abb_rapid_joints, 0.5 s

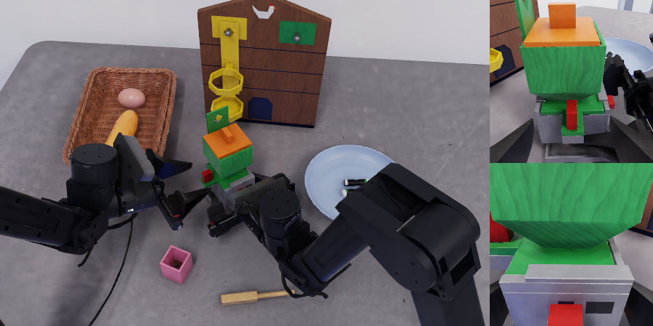R joints 45 123 49 63 9 1, 389 50 52, 79 57 -22, 59 -81 -1, 80. L joints -15 93 30 43 38 15, 355 109 107, 57 -77 -28, -80 -59 0, 61. Camera -131 -16 743, 64 5 -77, 9 -100 0
T_ROB_R: MoveAbsJ [44.6,123.0,49.5,62.5,9.2,1.5], vmax, fine, tool0;
T_ROB_R: g_MoveTo 80.0;
T_ROB_L: MoveAbsJ [-15.2,93.1,30.1,42.6,37.8,14.6], vmax, fine, tool0;
T_ROB_L: g_MoveTo 61.0;

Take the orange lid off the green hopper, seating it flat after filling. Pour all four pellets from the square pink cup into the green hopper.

T_ROB_R: MoveAbsJ [46.3,97.6,35.1,45.2,10.2,2.5], vmax, fine, tool0;
T_ROB_R: g_MoveTo 80.3;
T_ROB_L: MoveAbsJ [-25.8,43.6,14.4,-1.1,12.8,2.4], vmax, fine, tool0;
T_ROB_L: g_MoveTo 61.9;
